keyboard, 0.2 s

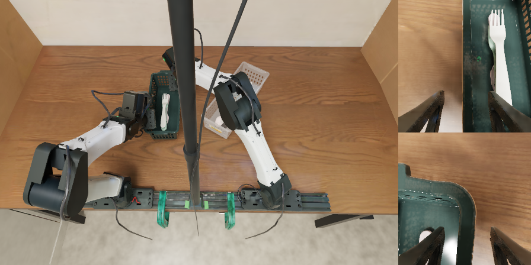R -86 787 653, -15 88 46, 99 12 9, 47. L -207 761 483, 6 77 63, 100 -6 -2, 47. Camera 838, -1 88 48, 100 1 0

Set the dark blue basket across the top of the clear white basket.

R> r1
